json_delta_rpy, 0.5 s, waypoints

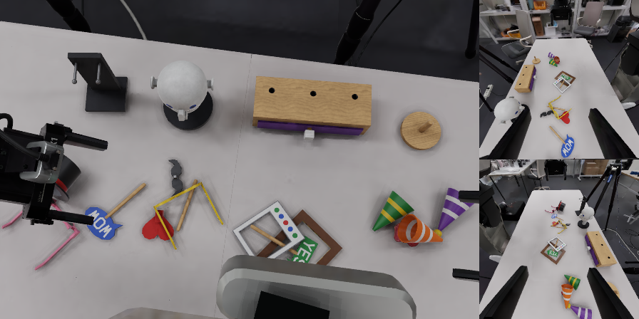R 224 -272 303, 4 84 -54, 100 -7 -3, 88. L 230 224 304, 2 -85 -52, -100 -2 -1, 88. Camera 129 11 934, 24 3 -97, 13 -99 0

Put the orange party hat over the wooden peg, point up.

{"right": {"position": {"x": 36.3, "y": -10.5, "z": -5.1}, "rotation": {"roll": 32.4, "pitch": 15.5, "yaw": -26.5}, "grip": 0.91}}
